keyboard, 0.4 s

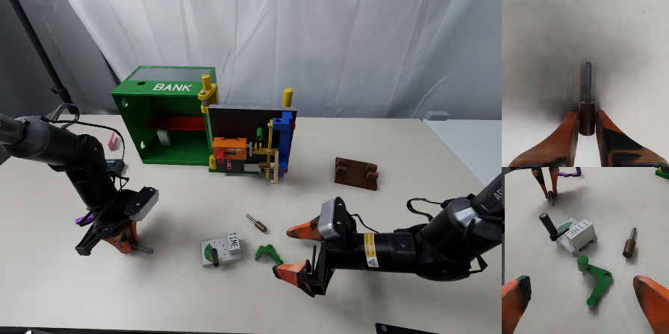R 73 417 200, -84 49 25, 42 28 86, 99. L -268 466 238, 14 95 -27, -17 -25 -95, 13. Camera 481, 0 70 72, 100 0 0

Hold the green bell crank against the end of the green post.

R> a7 f4 w2 e1 x40 L> x13
